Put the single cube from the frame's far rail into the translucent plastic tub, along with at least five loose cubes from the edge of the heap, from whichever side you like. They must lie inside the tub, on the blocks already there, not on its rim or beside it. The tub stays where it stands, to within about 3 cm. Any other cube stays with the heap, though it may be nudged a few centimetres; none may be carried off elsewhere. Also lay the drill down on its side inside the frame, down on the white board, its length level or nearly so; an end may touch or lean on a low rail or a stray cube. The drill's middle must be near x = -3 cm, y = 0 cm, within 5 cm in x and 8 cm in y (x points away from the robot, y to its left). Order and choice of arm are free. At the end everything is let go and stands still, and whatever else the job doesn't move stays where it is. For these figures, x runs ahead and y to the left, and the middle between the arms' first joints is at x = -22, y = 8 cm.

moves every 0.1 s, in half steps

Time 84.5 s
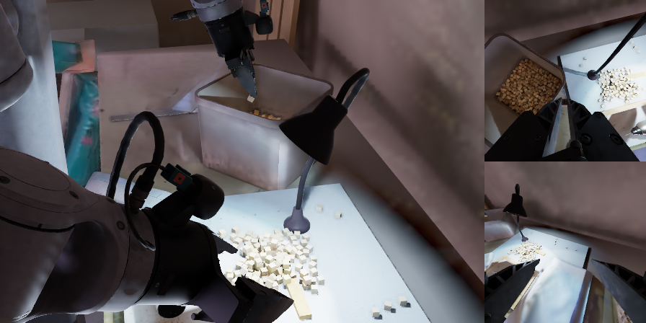C531 R505595356567557548558501418082e385566336 L506616497534594498494501400008e430539552

hold
L522500542498480498493e489504504
L556506642499434492493e474512508
L561516730501398490493e462518512
L528518706503414496493e466516509
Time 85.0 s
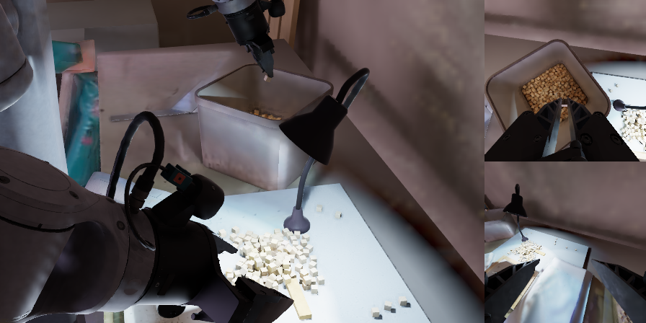C531 R505595356567557548558501418082e385566336 L515618526536592515540500408008e426541554

L503510602502460500493e483508504
L498504524500490500493
L498504500
L498504500
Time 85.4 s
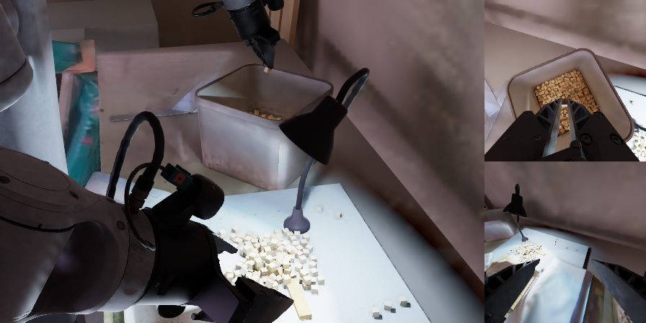C531 R505595356567557548558501418082e385566336 L516618534534592519550500413008e425542554

L498504500
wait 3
L504522503e508502499
L515572506498496502493e531510495
L521632511e556522490
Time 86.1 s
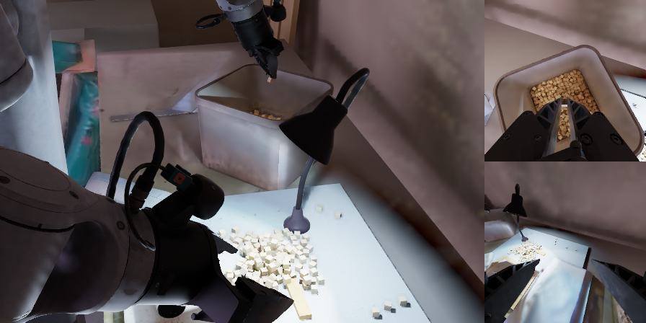C531 R505595356567557548558501418082e385566336 L519627535535592519551498414008e428544554

L514666512e569536484
L500664510503504505493e563540483
L493614505504504503493e543532486
L492552501e519516493
